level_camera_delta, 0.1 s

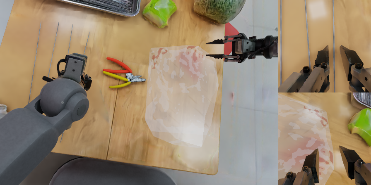R 432 744 371, -65 73 21, -16 -40 90, 36. L 10 828 281, 9 85 52, 98 0 -18, 19. Camera 848, 24 94 26, 97 -25 0

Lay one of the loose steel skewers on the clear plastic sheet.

R500500500500500500499 L501505498500500500499
